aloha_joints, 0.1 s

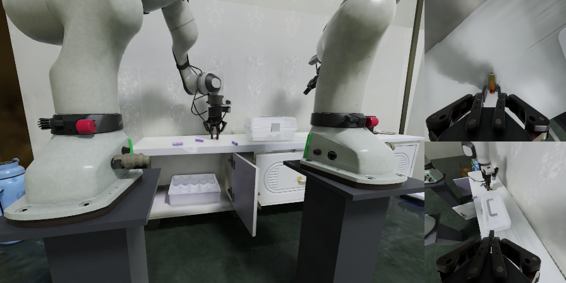R joints -122 29 83 -120 7 110 -112, 427 -552 588, 19 59 -79, 95 -31 0, 0. L joints -23 39 -14 -105 15 142 -13, 522 -72 342, 0 0 -100, -54 -84 0, 30. Camera -405 121 498, 96 -19 -19, -19 -98 0
[-0.402, 0.686, -0.240, -1.829, 0.256, 2.471, -0.221, 0.34, -2.130, 0.507, 1.449, -2.096, 0.122, 1.928, -1.953, 0.00]

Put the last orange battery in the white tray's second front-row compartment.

[-0.402, 0.686, -0.240, -1.829, 0.256, 2.471, -0.221, 0.00, -2.130, 0.507, 1.449, -2.096, 0.122, 1.928, -1.953, 0.00]
